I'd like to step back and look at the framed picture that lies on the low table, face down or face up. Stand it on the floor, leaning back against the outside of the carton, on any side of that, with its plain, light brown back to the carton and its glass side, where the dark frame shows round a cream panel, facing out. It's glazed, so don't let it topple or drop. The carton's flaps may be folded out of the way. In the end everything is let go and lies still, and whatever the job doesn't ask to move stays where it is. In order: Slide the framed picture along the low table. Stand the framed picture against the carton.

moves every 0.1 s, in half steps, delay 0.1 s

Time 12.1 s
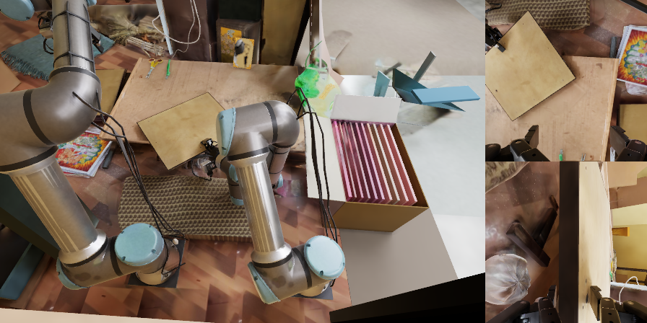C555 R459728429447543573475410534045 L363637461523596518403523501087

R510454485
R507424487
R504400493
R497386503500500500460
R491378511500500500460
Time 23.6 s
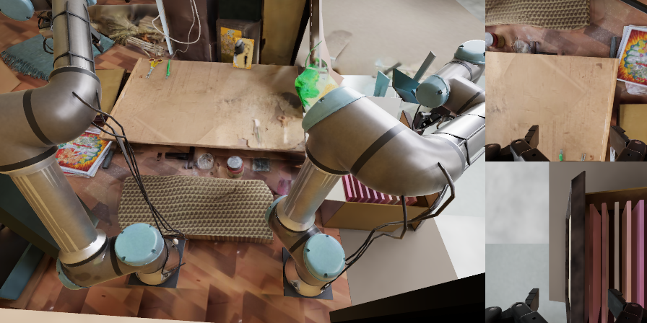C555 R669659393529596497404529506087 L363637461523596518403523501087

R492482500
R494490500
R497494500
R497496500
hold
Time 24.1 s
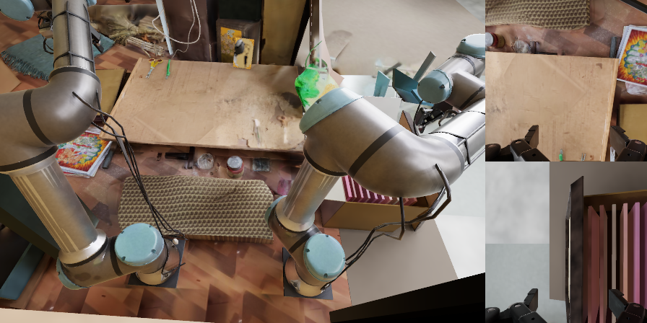C555 R668657393529596497404529506087 L363637461523596518403523501087

hold
hold
hold
hold
hold
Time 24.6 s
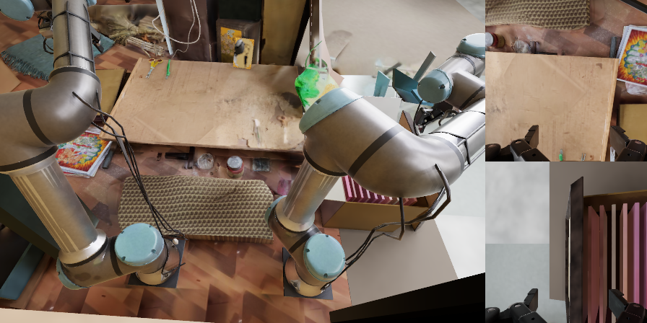C555 R668656392529596497404529506087 L363637461523596518403523501087

hold
hold
hold
hold
hold
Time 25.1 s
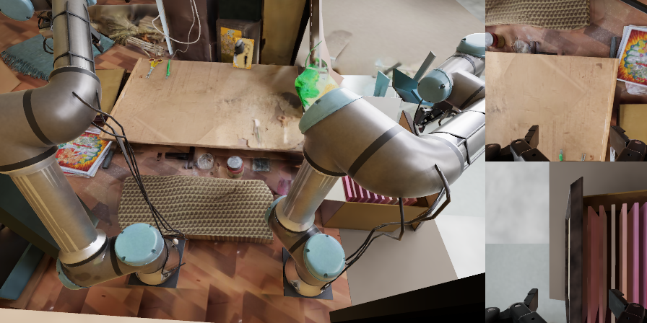C555 R668656393528596498404529506087 L363637461523596518403523501087

done
